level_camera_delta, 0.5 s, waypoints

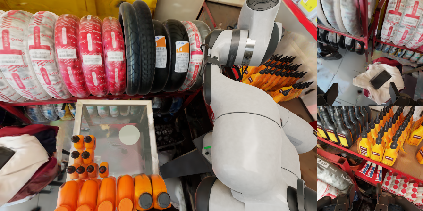R 478 388 515, 56 75 36, 56 -2 -83, 42. L -615 307 1, -20 89 42, 88 -3 48, 90. Camera 876, 20 86 48, 97 -23 0

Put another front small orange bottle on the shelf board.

R383464529499428496499
